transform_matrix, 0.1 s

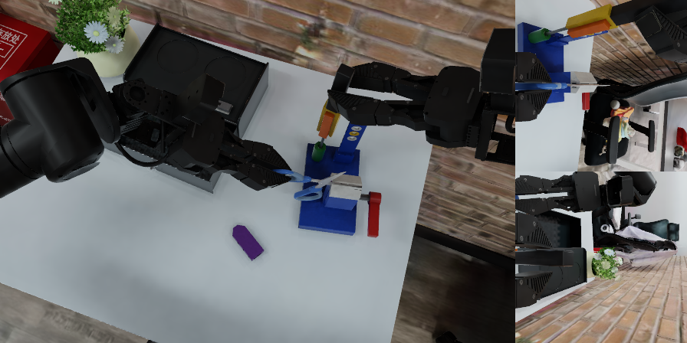R 521 30 266, 10 92 -39, 100 -10 2, 28. L 418 77 147, 19 -81 -55, -97 -23 1, 9. Camera 174 15 771, 35 14 -93, 38 -93 0
right matrix: 0.024 0.995 0.095 0.521 0.392 -0.097 0.915 0.030 0.920 0.015 -0.392 0.266; gripper: 0.028
left matrix: 0.133 -0.973 0.189 0.418 -0.539 -0.231 -0.810 0.077 0.832 0.006 -0.555 0.147; gripper: 0.009

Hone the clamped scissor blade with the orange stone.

right matrix: 0.025 0.995 0.093 0.520 0.393 -0.095 0.915 0.031 0.919 0.014 -0.393 0.265; gripper: 0.000
left matrix: 0.132 -0.973 0.190 0.418 -0.538 -0.232 -0.810 0.077 0.832 0.004 -0.554 0.147; gripper: 0.000
